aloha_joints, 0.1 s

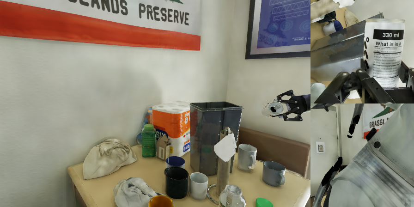R joints -35 18 -21 -113 80 93 -22, 539 -312 354, 74 62 -27, 42 -10 90, 52. Camera 260 569 538, 77 -60 -20, -61 -79 0
[-0.608, 0.312, -0.359, -1.971, 1.393, 1.627, -0.382, 0.60]

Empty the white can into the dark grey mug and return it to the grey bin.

[-0.648, 0.378, -0.353, -1.997, 1.455, 1.585, -0.631, 0.60]
